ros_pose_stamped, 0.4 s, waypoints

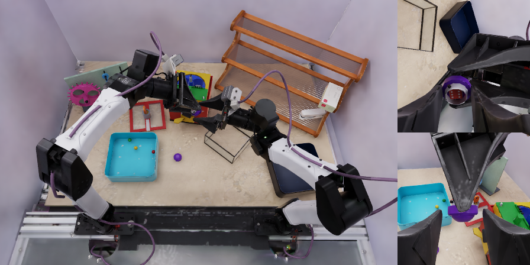R 292 -11 289, 28 96 8, 95 -29 14, 52. L 305 6 294, 16 -87 -47, -28 -50 82, 36. Camera -155 3 963, 48 -2 -88, 0 -100 2
right_pose: {position: {x: 0.2925, y: -0.0114, z: 0.2889}, orientation: {x: -0.513, y: -0.443, z: -0.617, w: 0.400}}
right_gripper: {position: 0.0520}
left_pose: {position: {x: 0.3048, y: 0.0058, z: 0.2938}, orientation: {x: 0.855, y: -0.081, z: 0.141, w: 0.493}}
left_gripper: {position: 0.0357}

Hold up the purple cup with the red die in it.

right_pose: {position: {x: 0.2916, y: -0.0113, z: 0.2927}, orientation: {x: -0.514, y: -0.442, z: -0.616, w: 0.400}}
right_gripper: {position: 0.0528}
left_pose: {position: {x: 0.3052, y: 0.0055, z: 0.2952}, orientation: {x: 0.854, y: -0.081, z: 0.143, w: 0.493}}
left_gripper: {position: 0.0000}
